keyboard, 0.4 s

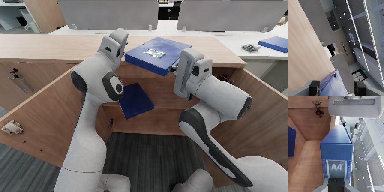R 129 259 423, -53 6 84, -3 -100 6, 0. L -97 209 524, 37 0 93, 39 -91 -16, 44. Camera 1168, 0 71 70, 100 0 0

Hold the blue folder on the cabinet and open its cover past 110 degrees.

L> d4 r42 s5
